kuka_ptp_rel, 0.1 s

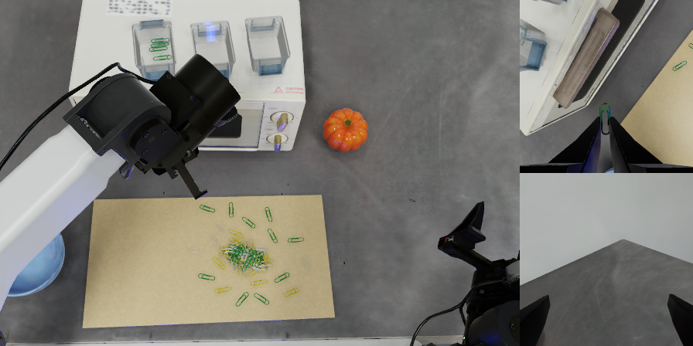R joints -35 2 10 -10 -12 18, 210 -403 197, 91 -40 -7, -41 -86 -30, 88. L joints -47 104 117 -86 -24 15, 312 76 261, 48 8 -88, -74 -51 -45, 6. Camera -5 2 857, 41 -8 -91, -3 -100 7

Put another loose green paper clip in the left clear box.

L: PTP_REL {A1 3.43, A2 2.21, A3 3.72, A4 2.54, A5 1.44, A6 8.72}
L: GRIP(0.0)
